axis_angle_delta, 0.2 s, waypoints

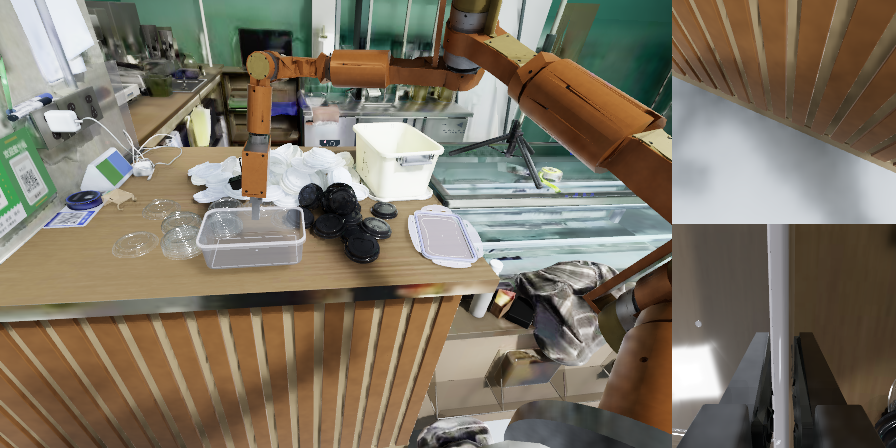R 683 -194 96, -6 15 -99, 91 -39 -11, 5. L 650 475 -330, 74 2 -67, 1 -100 -2, 84. Base. Head -32 34. Camera 107 -27 460, 70 -45 -55, -52 -85 4

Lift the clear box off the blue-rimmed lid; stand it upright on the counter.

right position: -0.1 -0.4 -2.9; rotation: -0.87 0.50 0.03 0.7; gripper: 0.0
left rotation: 0.73 0.60 -0.35 0.1; gripper: 8.4
base: 0.0 0.0 0.0
